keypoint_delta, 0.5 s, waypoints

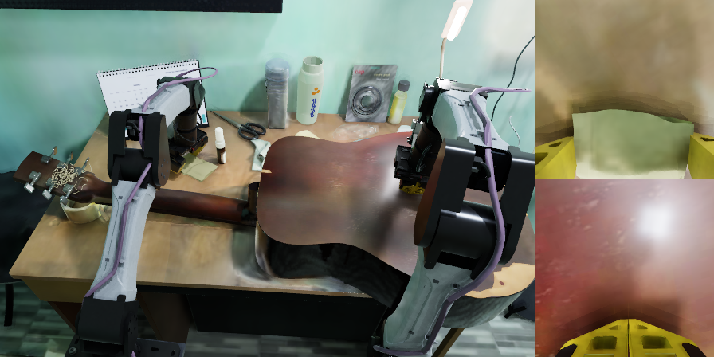R 303 574 534, 4 99 14, 96 0 -28, 0. L -219 713 760, -15 99 9, 50 0 86, 64. Camera 726, 1 72 70, 100 -1 0

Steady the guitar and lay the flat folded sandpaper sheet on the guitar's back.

R501506501500500503500500504 L498415477507493509512505518
